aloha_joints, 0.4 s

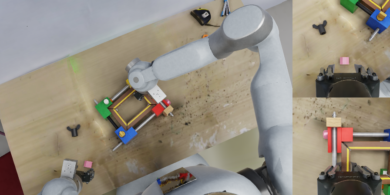R joints 15 72 -96 90 -31 24 -48, 395 -67 51, 0 0 -100, -29 96 0, 24. L joints 9 -8 87 -127 -79 29 -28, 228 265 71, 21 -14 -97, -56 -83 0, 56. Camera 145 41 1239, 20 -9 -98, -42 -91 0
[0.161, -0.140, 1.522, -2.211, -1.387, 0.501, -0.494, 0.55, 0.257, 1.252, -1.674, 1.569, -0.547, 0.416, -0.840, 0.23]

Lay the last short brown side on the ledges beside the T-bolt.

[0.161, -0.140, 1.522, -2.211, -1.387, 0.501, -0.494, 0.55, 0.232, 1.251, -1.663, 1.551, -0.562, 0.420, -0.839, 0.00]
